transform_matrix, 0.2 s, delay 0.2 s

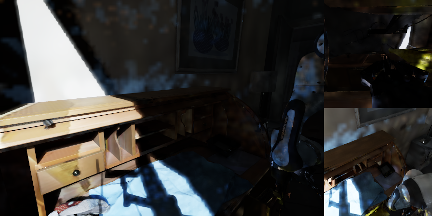R 290 -140 144, -9 0 -100, 2 100 0, 7. Camera 170 671 722, 75 -63 -22, -65 -76 -1
matrix: -0.996 0.016 -0.092 0.290 0.016 1.000 0.004 -0.140 0.092 0.002 -0.996 0.144; gripper: 0.007

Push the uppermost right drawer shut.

matrix: -1.000 -0.002 0.006 0.331 -0.002 1.000 -0.003 -0.143 -0.006 -0.003 -1.000 0.140
